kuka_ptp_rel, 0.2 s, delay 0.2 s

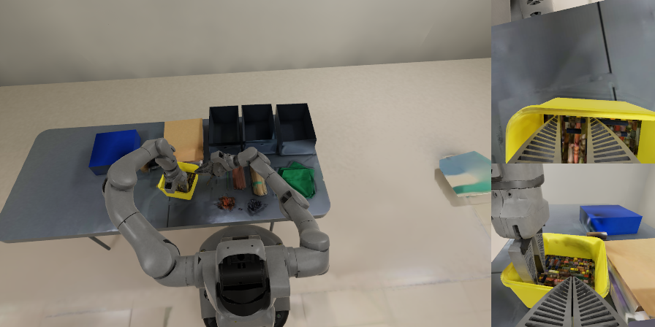R joints -24 -9 -45 -56 14 -14 57, 592 211 124, 8 89 -45, 100 -9 1, 0. L joints -40 40 139 -77 44 -58 -18, 520 299 63, 3 -1 -100, 20 98 0, 35. Camera -184 -6 1325, 56 -3 -83, -7 -100 -1

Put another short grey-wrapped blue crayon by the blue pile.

L: PTP_REL {A1 0.01, A2 -0.02, A3 -0.11, A4 0.05, A5 0.57, A6 -0.24, A7 0.39}
L: GRIP(23.2)
